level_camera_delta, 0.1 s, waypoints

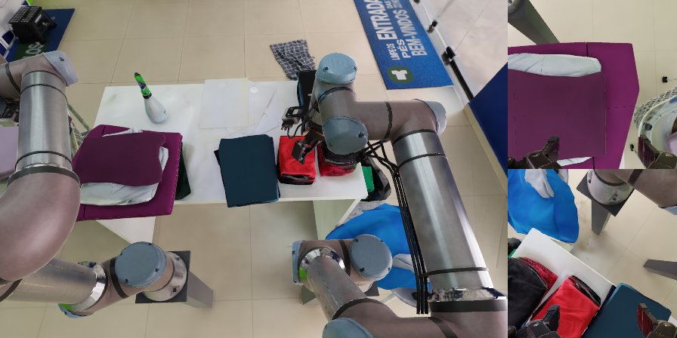R 158 706 444, 0 100 -1, -80 -1 -59, 87. L -620 708 529, 0 100 -1, -100 0 1, 87. Camera 1011, -1 87 49, 100 1 0

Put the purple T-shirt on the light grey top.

R499500500500500500501 L500500500501500501501
